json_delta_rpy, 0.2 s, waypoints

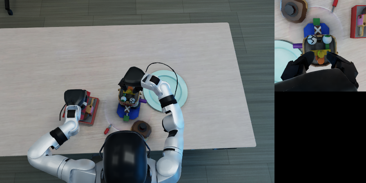R 352 -8 193, -14 14 -98, 23 97 10, 25, tips -9 67 129, -10 98 129, -47 40 57. L 306 210 145, 3 1 -100, 98 -18 3, 14, tips 2 73 121, 1 94 126, 45 46 56. Camera 28 -32 1064, 34 -1 -94, -1 -100 1

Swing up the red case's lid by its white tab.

{"right": {"position": {"x": 3.4, "y": 3.3, "z": 0.8}, "rotation": {"roll": -0.3, "pitch": -0.6, "yaw": 0.7}, "grip": 0.22, "thumb": {"thumb_x": -0.1, "thumb_y": -0.6, "thumb_z": 0.1}, "index": {"index_x": -0.1, "index_y": 0.5, "index_z": 0.1}}, "left": {"position": {"x": 11.4, "y": 61.4, "z": 27.9}, "rotation": {"roll": -0.8, "pitch": 0.4, "yaw": 0.2}, "grip": 0.00, "thumb": {"thumb_x": -0.1, "thumb_y": 0.8, "thumb_z": -0.4}, "index": {"index_x": 0.1, "index_y": 0.5, "index_z": 0.2}}}
